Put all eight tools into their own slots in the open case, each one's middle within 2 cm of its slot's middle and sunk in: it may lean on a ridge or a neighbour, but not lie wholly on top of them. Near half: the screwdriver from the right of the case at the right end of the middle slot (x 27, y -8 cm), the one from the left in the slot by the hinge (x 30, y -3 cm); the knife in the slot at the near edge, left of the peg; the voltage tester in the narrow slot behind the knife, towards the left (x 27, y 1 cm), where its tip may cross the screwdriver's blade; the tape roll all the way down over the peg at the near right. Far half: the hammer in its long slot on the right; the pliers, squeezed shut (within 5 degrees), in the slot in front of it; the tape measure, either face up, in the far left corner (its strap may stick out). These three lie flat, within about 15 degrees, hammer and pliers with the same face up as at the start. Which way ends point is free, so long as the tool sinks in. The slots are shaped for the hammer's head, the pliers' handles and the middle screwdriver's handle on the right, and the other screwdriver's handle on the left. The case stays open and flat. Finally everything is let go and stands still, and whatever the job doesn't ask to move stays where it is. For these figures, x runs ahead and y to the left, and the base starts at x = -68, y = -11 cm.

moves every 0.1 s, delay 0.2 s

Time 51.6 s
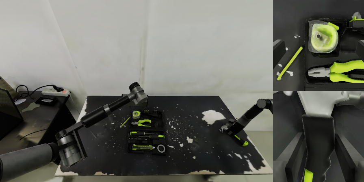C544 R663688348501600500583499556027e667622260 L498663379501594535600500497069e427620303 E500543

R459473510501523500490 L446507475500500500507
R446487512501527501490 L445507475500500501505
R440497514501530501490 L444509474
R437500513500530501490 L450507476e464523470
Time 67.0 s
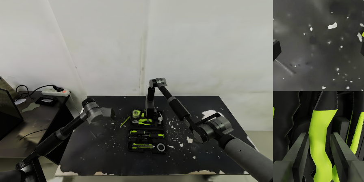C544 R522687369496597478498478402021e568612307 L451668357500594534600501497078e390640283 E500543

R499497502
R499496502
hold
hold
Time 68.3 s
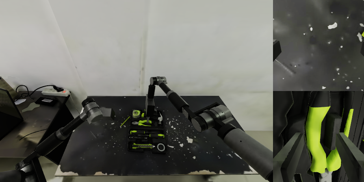C544 R522686368493595469498469405031e565602312 L451668357500594534600501497078e390640283 E500543

hold
R500495501
R500490502
R500488502
R500488502
R500493501
R500498500
hold
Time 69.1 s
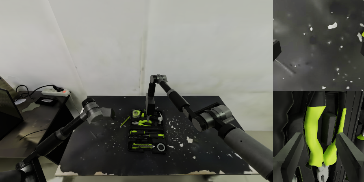C544 R522683369494595469498469405031e566602313 L451668357500594534600501497078e390640283 E500543

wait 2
R501493501
R502486501
R510475501501501500515
R517466500502501499515
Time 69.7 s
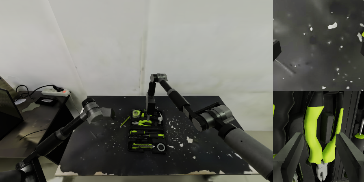C544 R522680369494595469498469405031e567603312 L451668357500594534600501497078e390640283 E500543

R535478500506500499513
R551492499509500499510
R557498498510501498511
R560502497509501497509
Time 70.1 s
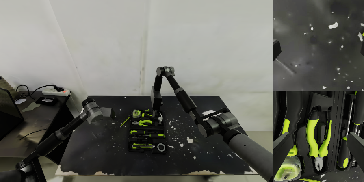C544 R533668369494597476497475403054e576612310 L451668357500594534600501497078e390640283 E500543

R559498499510500498511e536529478
R560499497509501498509e535526477
R552498497509501498509
R549499497508500498507
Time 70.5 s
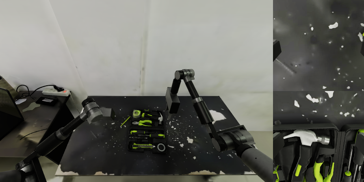C544 R555668369497599488497488401071e591625302 L451668357500594534600501497078e390640283 E500543

R535500498505500499500
R522500499503501499500
R509500500
R502500500
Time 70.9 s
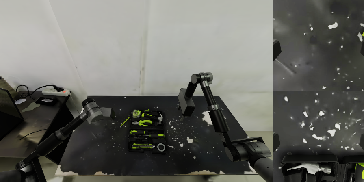C544 R576667368500600499495499400080e605632295 L451668357500594534600501497078e390640283 E500543

hold
hold
hold
hold
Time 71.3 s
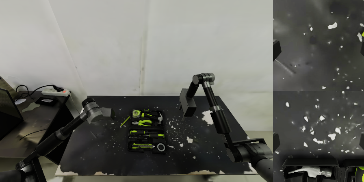C544 R578668368500600500495500400080e607633294 L451668357500594534600501497078e390640283 E500543

hold
hold
hold
hold
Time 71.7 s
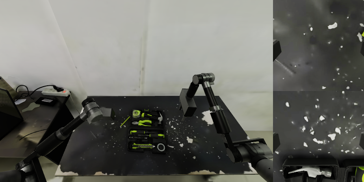C544 R578668368500600500495500400080e607633294 L451668357500594534600501497078e390640283 E500543

hold
hold
hold
hold
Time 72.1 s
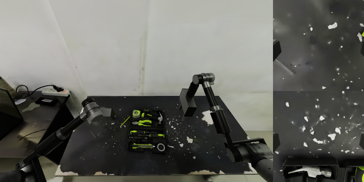C544 R578668368500600500495500400080e607633294 L451668357500594534600501497078e390640283 E500543

done
